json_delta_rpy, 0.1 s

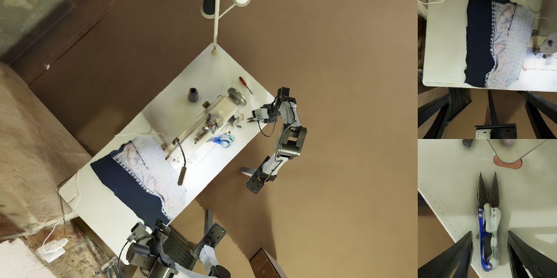R 200 -480 19, 23 30 -93, 78 -62 0, 46. L 279 268 313, 45 -3 -89, -2 -100 2, 98. Camera 274 -101 1324, 6 -8 -100, -77 -63 0

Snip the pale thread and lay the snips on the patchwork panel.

{"right": {"position": {"x": 0.4, "y": 0.0, "z": 0.0}}}
